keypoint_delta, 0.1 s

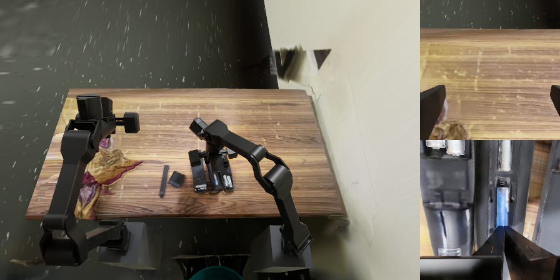R 19 929 436, -1 100 1, -97 -1 -23, 0. L -308 684 483, 1 64 76, 100 -1 0, 86. Camera 972, 1 86 50, 100 -1 0

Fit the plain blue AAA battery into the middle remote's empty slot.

R501508498503500495503500495 L500500500500500500500500500
